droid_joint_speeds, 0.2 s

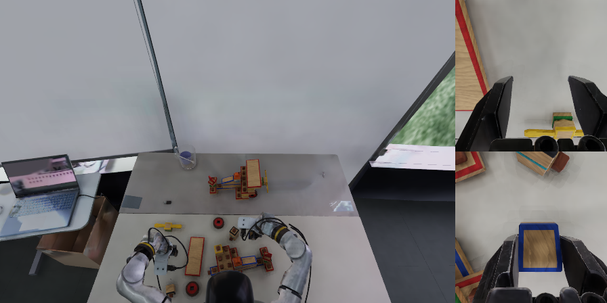R joints -96 -49 105 20 55 27 47, 337 -110 52, 6 24 -97, 99 -17 2, 31. L joints -106 77 -120 8 52 -55 -12, 267 248 58, 13 -1 -99, 8 100 0, 45. Camera -67 -1 1086, 65 -1 -76, -3 -100 -2

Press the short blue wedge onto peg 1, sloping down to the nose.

[-0.82, -0.24, -0.15, -0.78, 0.30, 0.68, 0.17, 1.00, 0.00, 0.00, 0.00, 0.00, 0.00, 0.00, 0.00, 0.44]
